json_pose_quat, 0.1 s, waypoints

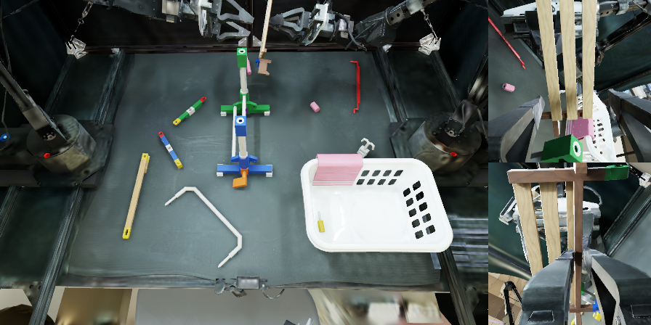R 246 -56 230, 7 98 17, 52 11 -85, 7. L 206 4 245, -6 -98 -17, -51 -11 85, 59. Camera -399 -5 674, 50 2 -87, 1 -100 -2
{"right": {"position": [0.246, -0.056, 0.230], "rotation": [0.732, -0.626, -0.145, -0.228], "gripper": 0.007}, "left": {"position": [0.206, 0.004, 0.245], "rotation": [0.628, 0.731, -0.221, 0.149], "gripper": 0.059}}

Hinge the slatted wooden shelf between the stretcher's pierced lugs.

{"right": {"position": [0.245, -0.057, 0.229], "rotation": [0.733, -0.625, -0.145, -0.226], "gripper": 0.000}, "left": {"position": [0.203, -0.007, 0.239], "rotation": [0.626, 0.733, -0.223, 0.143]}}
